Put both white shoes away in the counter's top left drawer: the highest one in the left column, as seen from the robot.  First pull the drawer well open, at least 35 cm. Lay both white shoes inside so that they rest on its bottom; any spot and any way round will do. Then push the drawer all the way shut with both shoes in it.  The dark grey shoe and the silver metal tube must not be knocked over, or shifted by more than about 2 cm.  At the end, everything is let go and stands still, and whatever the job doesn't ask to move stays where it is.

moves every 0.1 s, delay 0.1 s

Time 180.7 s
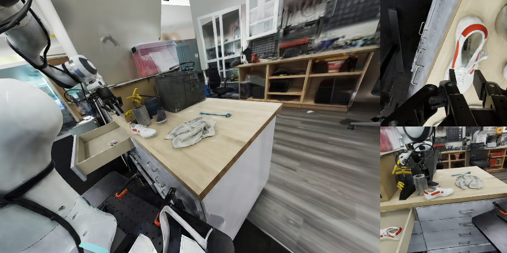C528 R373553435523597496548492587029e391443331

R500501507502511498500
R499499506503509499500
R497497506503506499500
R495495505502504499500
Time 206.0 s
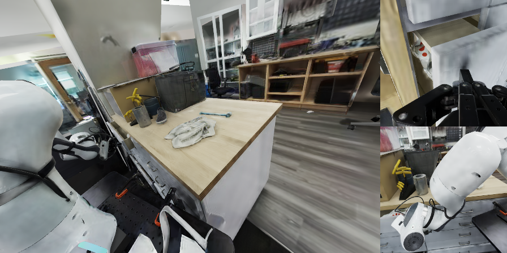C528 R330617455535547581461586467000e348505330

R524509535502496498500
R521510533502495498500
R519510532502495498500
R515510528501495498500
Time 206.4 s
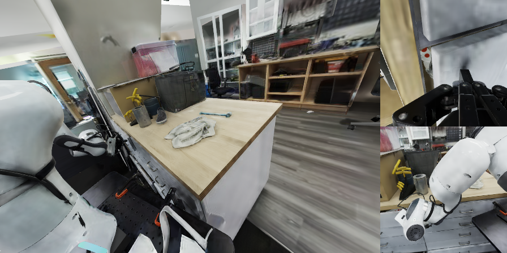C528 R339617463537545582462587469000e351508334

R511510525501495498500
R505510520500494498500
R501510516500494499500
R501509514500494498500e514510513
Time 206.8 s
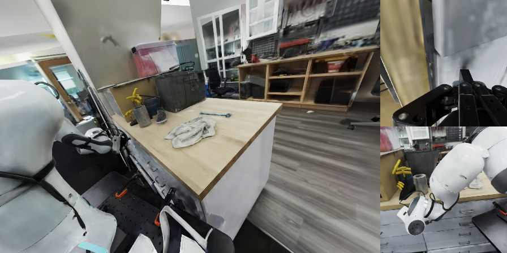C528 R343617467537544582463588470000e354510337

R503508515500494498500e515509514
R505508516500495499500
R508507516500497500500
R509506515
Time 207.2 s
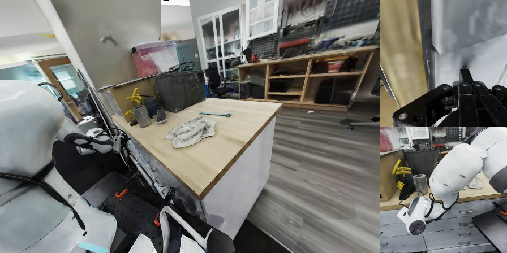C528 R342618468535544583464588469000e355511338

R510505514
R500500504499498500540
R490495495499498501540
R482491487498498502540
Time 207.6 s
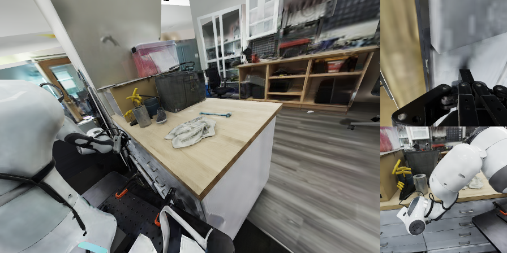C528 R341618468535544583464588468015e355509338

R477486482498498502540
R474486477497498502540
R475490474497498502540
R478494474497498501540
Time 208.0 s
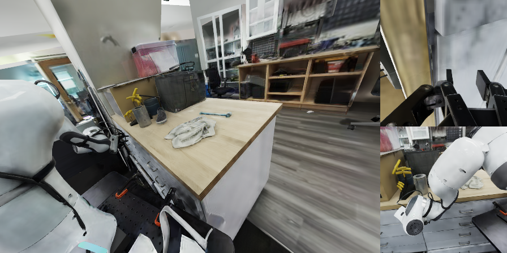C528 R336614465533545583462587468045e353506336

R482497476497498501540
R485498479497499501534
R487499482497499501526
R487498483497499501517
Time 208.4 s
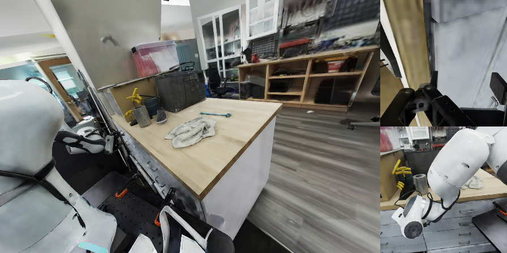C528 R332612461533546582462586467078e351503334

R487498484497499501509
R487498484
R487499484
R490500486
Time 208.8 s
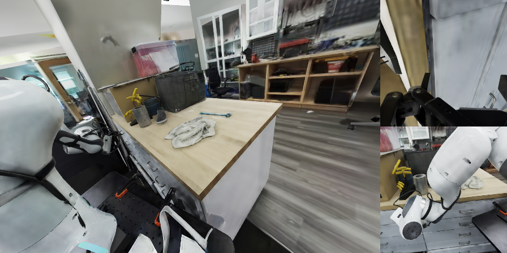C528 R330611459532547582461585466087e350501333

R492501488
R493502490
R494502491
R494502491
